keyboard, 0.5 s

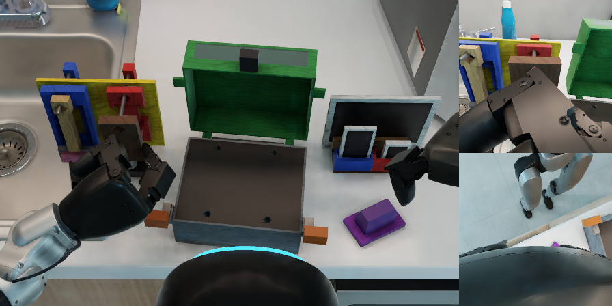R 210 608 366, -21 95 -24, -90 -10 42, 54, tips -43 49 123, -43 112 117, -61 44 48. L -138 640 471, 4 34 94, 100 -5 -2, 42, tips 40 61 123, 43 110 118, 60 45 48. Camera 757, -1 81 59, 100 2 0

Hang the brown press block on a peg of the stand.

R> z5 L> a1 f1 w4 j1 x14
